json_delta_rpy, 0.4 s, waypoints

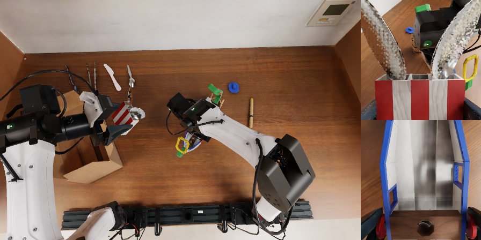R 315 -58 84, 26 -21 -94, -59 -81 2, 76. L 273 178 304, 38 -79 -48, -90 -44 2, 66. Camera 67 31 793, 36 -2 -93, -3 -100 0

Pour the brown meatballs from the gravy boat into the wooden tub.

{"right": {"position": {"x": 5.8, "y": 4.1, "z": -1.2}, "rotation": {"roll": 2.3, "pitch": 1.2, "yaw": 0.5}, "grip": 0.36}, "left": {"position": {"x": 0.0, "y": 0.1, "z": -0.2}, "grip": 0.64}}
